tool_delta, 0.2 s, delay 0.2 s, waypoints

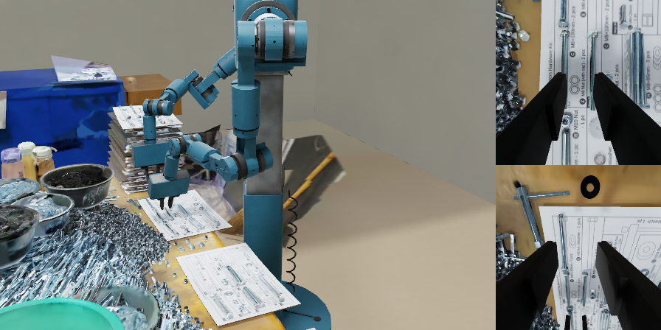R -374 769 1937, 0 100 0, 90 0 44, 32. L -305 812 1790, -20 89 40, 89 0 45, 23. Base. Camera 873, 0 34 94, 100 0 0

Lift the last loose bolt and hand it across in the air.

R501500500500500501501 L406459451499499501497 B500500501
